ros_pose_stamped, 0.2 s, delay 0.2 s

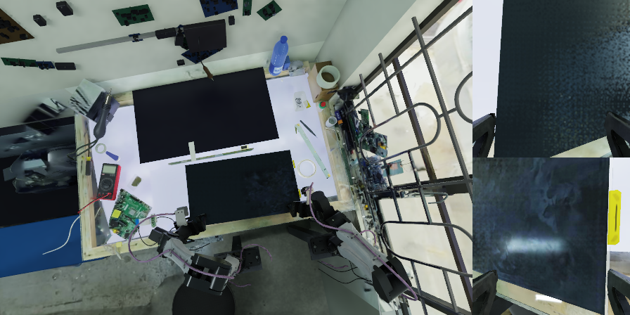R 196 -84 41, 31 47 -83, -5 -86 -51, 90. L 216 372 53, 47 -45 -75, 2 -85 52, 90. Camera 229 193 1252, 19 -4 -98, -17 -99 0
right_pose: {position: {x: 0.1959, y: -0.0841, z: 0.0409}, orientation: {x: -0.953, y: 0.066, z: -0.146, w: 0.257}}
right_gripper: {position: 0.0896}
left_pose: {position: {x: 0.2162, y: 0.3724, z: 0.0529}, orientation: {x: 0.934, y: 0.077, z: 0.232, w: 0.262}}
left_gripper: {position: 0.0896}

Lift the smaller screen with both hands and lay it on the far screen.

right_pose: {position: {x: 0.2058, y: -0.0697, z: 0.0762}, orientation: {x: -0.896, y: 0.048, z: -0.148, w: 0.417}}
right_gripper: {position: 0.0894}
left_pose: {position: {x: 0.2154, y: 0.3556, z: 0.0752}, orientation: {x: 0.870, y: 0.146, z: 0.204, w: 0.425}}
